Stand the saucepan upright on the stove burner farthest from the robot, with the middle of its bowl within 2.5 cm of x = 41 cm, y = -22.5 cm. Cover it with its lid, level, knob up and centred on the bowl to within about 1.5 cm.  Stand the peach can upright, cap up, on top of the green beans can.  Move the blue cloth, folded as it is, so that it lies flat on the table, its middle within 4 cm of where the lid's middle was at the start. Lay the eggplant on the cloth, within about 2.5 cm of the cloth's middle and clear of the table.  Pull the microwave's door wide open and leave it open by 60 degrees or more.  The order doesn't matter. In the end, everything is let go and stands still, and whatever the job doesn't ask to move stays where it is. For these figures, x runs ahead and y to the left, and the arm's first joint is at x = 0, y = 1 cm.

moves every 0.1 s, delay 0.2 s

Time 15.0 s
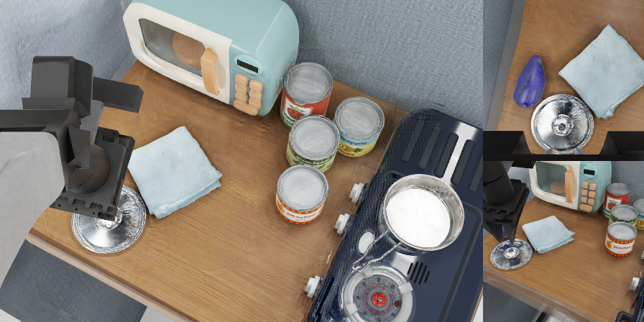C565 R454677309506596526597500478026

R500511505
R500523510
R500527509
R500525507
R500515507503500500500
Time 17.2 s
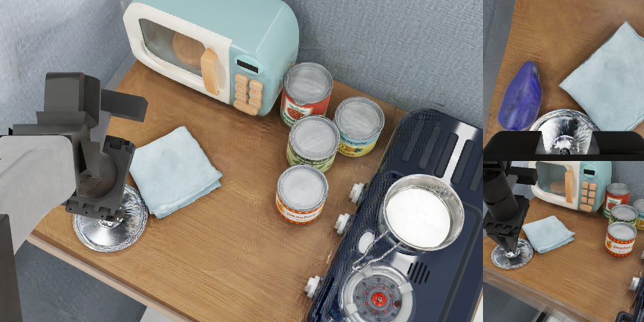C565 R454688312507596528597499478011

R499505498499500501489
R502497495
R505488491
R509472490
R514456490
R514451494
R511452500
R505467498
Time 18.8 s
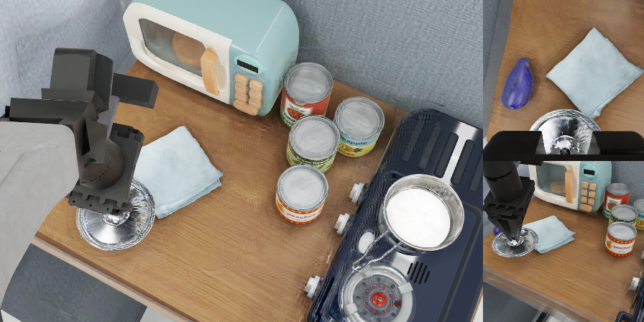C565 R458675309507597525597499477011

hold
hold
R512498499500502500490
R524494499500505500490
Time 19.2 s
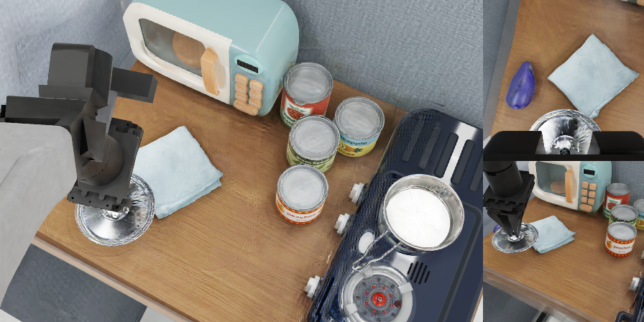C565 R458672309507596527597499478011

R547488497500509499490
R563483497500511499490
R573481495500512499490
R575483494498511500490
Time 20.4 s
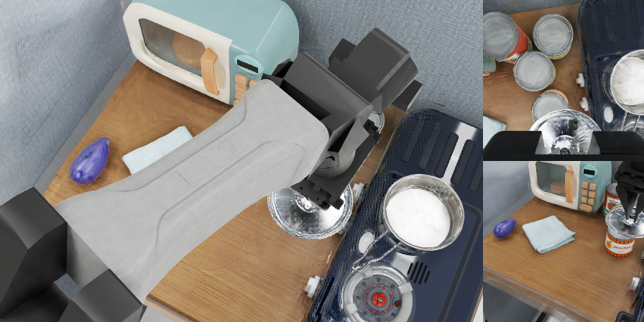C565 R522660308520595523579499438011

R561510493497512504490
R552511494497511504490
R530519495497507505490
R512526495496505506490
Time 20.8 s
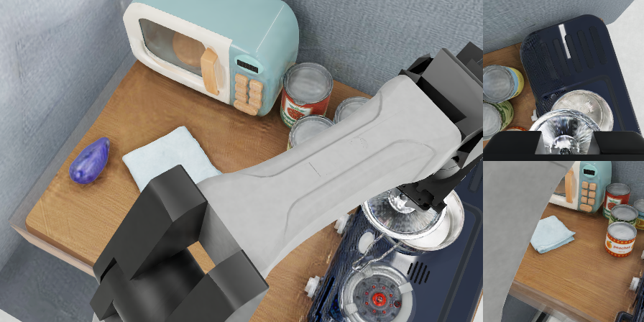C565 R548659308525595521569499427011

R498529496496503506490
R496528498497502505490
R497522500498502504490
R498520501498502503490
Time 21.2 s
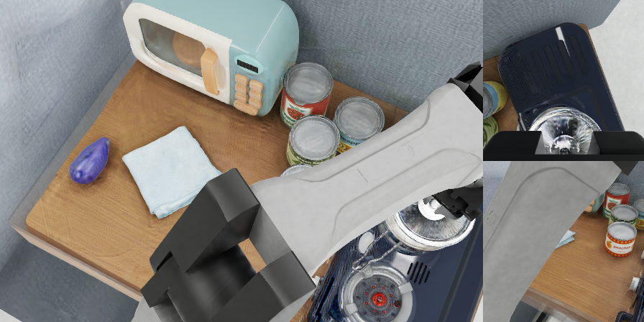C565 R554662306524595519566499425011

R499517502
R499517502
R499517502499502502490
R499517502
R499516501
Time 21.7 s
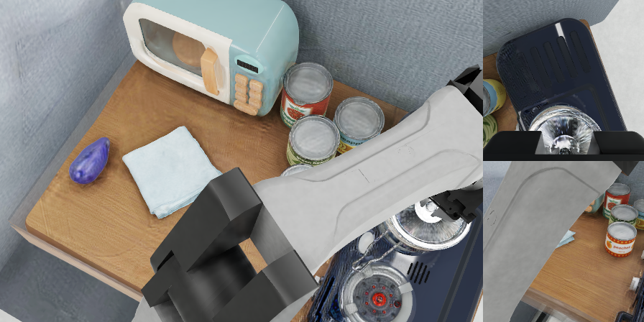C565 R554663306523596519565499424011

R500512500
R500506500
hold
hold
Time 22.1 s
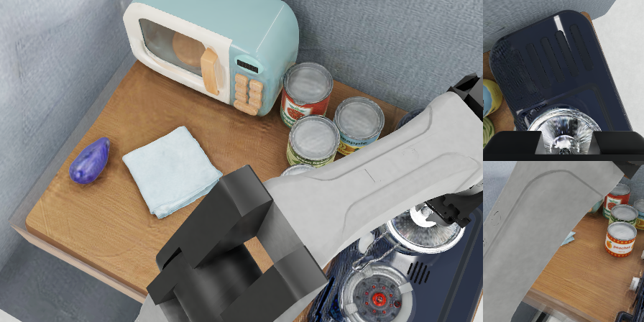C565 R554667306521596517564500423011

hold
R500500501500499500514
R500500501500499500513
R500499501500499500512
hold
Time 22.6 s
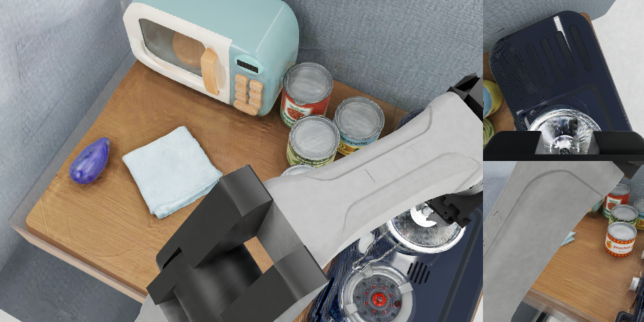C565 R554667306521596518564500423019

R499490499
R499482499
R496471500503499496500
R493462501506498492500
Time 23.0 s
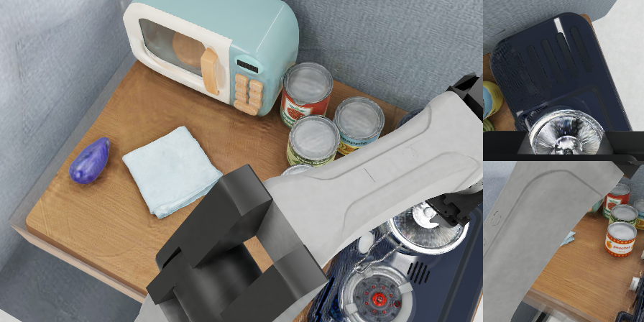C565 R554667306521596518564500423023

R468470506508490491522
R449474515510482489522
R436482526513476487532
R437489535515472486518
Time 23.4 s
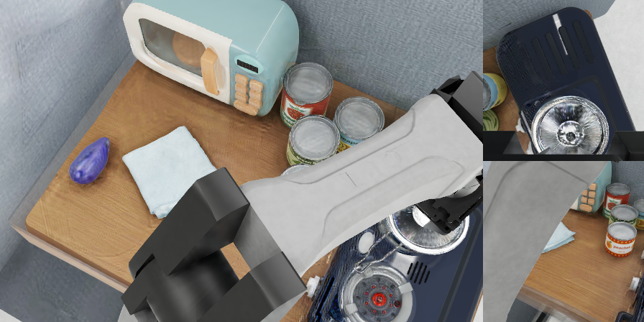C565 R547665304522596519566500425040

R450497535515475487519
R462501531514479488506
R479500525512486490505
R489498520510491491500
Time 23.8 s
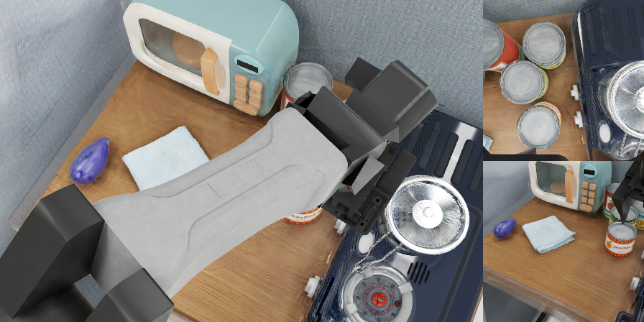C565 R522667309520592533583502444071

R500490516508495492500
R505485513507496493500
R506482510506497494500
R505482507505498495500
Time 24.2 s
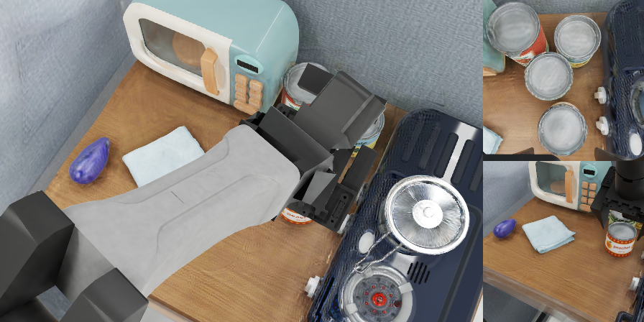C565 R516672313521590539587501451074

R503484505504498496500
R501485504503498497500
R501487503502498498500
R500492502
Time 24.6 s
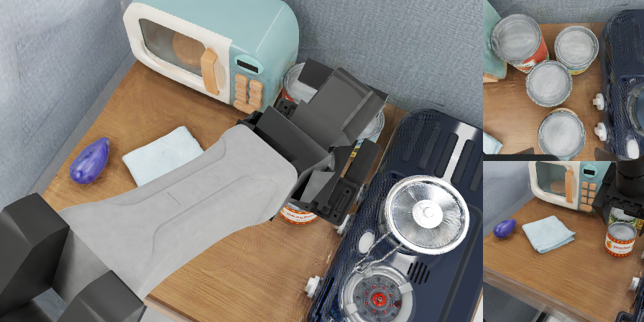C565 R517671314523588542587500451074

R500496502
R500497502
R500497501
R500498501
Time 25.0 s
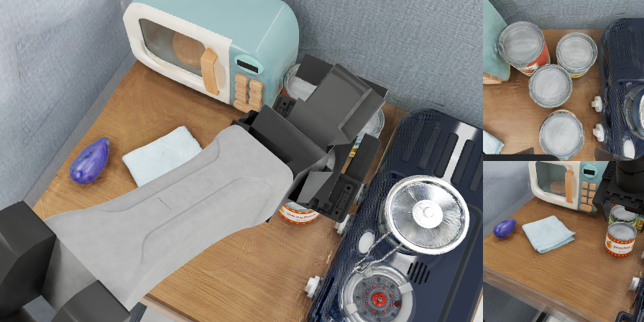C565 R517669314524587543588499452074

hold
R499501499
R499501499
hold
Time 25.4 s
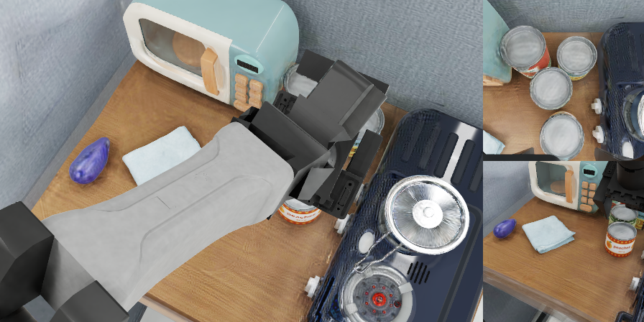C565 R518668315524587544588499453074

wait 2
R502509505
R504516509
R505523510
R506526509
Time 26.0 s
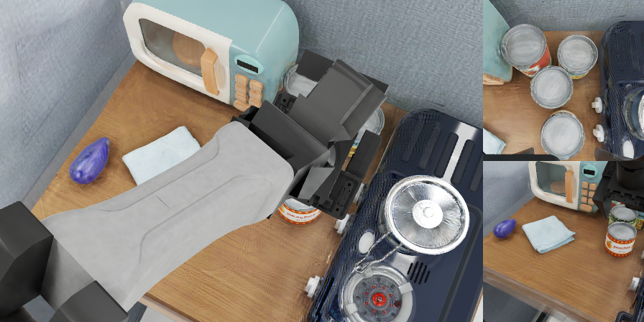C565 R517668315524587543588499453074

R506526506
R504527503
R502532500
R501534499
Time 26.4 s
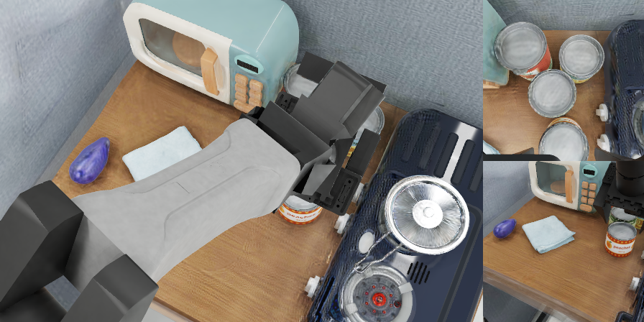C565 R518673318523587544589499454074

R501527499
R501518500
R502511500
R501509500
